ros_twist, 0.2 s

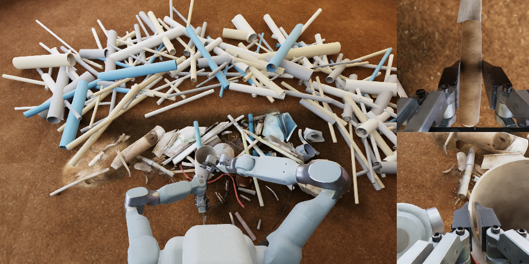R 450 1 408, 25 68 -69, 94 -34 0, 8. L 264 -13 75, -29 -11 -95, -5 99 -10, 22. Camera 72 42 1576, 45 -3 -89, -5 -100 1

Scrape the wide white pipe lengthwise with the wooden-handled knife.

right_twist: {linear: {x: 0.000, y: 0.000, z: 0.000}, angular: {x: 0.00, y: 0.00, z: 0.00}}
right_gripper: {position: 0.000}
left_twist: {linear: {x: 0.099, y: 0.059, z: 0.172}, angular: {x: -0.53, y: 0.16, z: 1.21}}
left_gripper: {position: 0.000}
